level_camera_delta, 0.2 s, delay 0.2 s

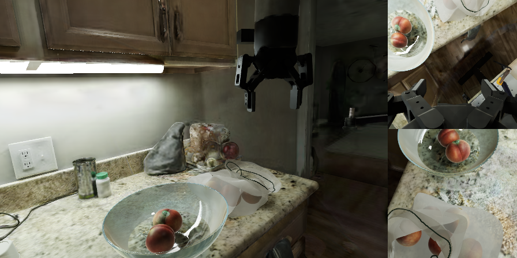R 153 43 417, -2 100 2, 99 2 17, 85. Camera 380, -1 18 98, 100 6 0

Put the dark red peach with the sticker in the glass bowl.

R457598675499526498500
